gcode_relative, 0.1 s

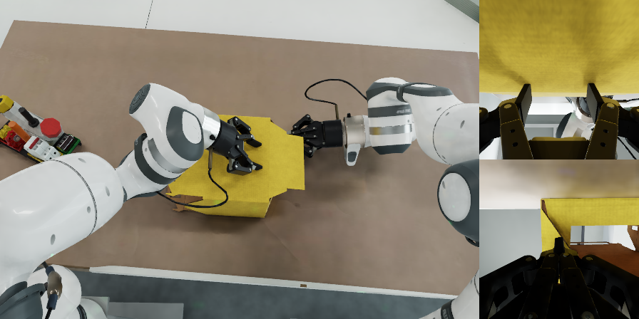R 516 -97 58, -5 97 -22, -100 -5 1, 0. L 415 -28 136, 5 -69 -72, 100 7 0, 61. Camera 8 1 965, 43 2 -90, 7 -100 2

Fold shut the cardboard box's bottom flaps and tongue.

T1 G91 G1 X-1.3 Y8.6 Z-0.1
T2 G91 G1 X0.0 Y0.0 Z0.0 A0.0 B0.0 C0.0 S60.9
